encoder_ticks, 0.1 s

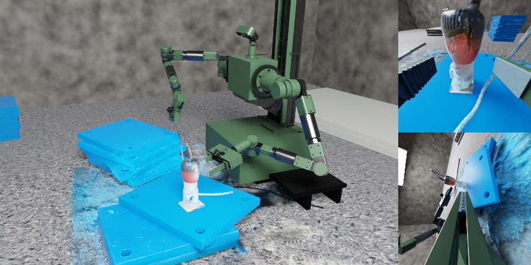R joints 1 62 -20 -112 10 12 146, 436 -21 368, 28 88 -37, 24 -44 -86, 0. L joints 91 57 -48 -123 47 69 -75, 438 437 288, 93 24 -27, 25 -97 0, 86. Camera 938 1742 965, -32 -88 -34, -94 34 0
2056,2749,1815,779,2162,2182,3704,0,3089,2696,1507,645,2588,2834,1191,86

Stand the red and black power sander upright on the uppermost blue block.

2056,2749,1815,779,2162,2182,3704,0,3097,2696,1512,619,2596,2853,1207,85
